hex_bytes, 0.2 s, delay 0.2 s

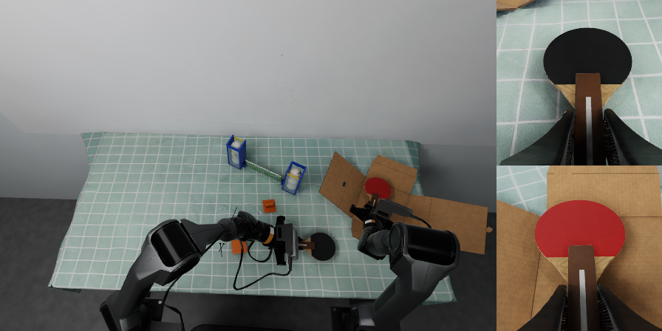R 417 872 342, 36 57 73, 90 0 -44, 22. L 158 878 219, 80 60 -4, -5 0 -100, 22. Camera 911, 0 87 50, 100 0 0

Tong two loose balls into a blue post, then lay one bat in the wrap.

80380C7FF800800800FFF800805803800800800FFF
